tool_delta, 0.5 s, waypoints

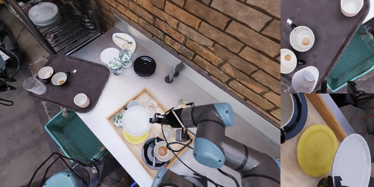R 61 620 127, -67 74 9, -73 -68 10, 5. L -550 498 258, -3 99 10, 25 10 -96, 34. Camera 766, 0 92 40, 100 0 0

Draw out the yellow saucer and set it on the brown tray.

R439556427496499501495 L569564422500500500499
